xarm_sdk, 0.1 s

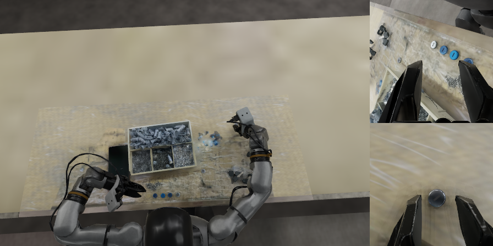R 403 -278 20, 54 21 -82, 36 -93 0, 30. L 144 122 104, -31 -80 -51, -40 60 -69, 31. Camera 76 -38 951, 35 -1 -94, -7 -100 -1
right.set_servo_cartesian([402.5, -278.3, 20.4, 179.9, -35.0, 21.2])
right.set_gripper_position(316)
left.set_servo_cartesian([143.6, 121.6, 104.0, -126.5, -30.6, 179.5])
left.set_gripper_position(323)

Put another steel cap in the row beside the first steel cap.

right.set_servo_cartesian([402.6, -277.4, 13.7, 180.2, -35.4, 21.4])
right.set_gripper_position(327)
left.set_servo_cartesian([143.6, 121.6, 103.9, -126.5, -30.6, 179.5])
left.set_gripper_position(327)
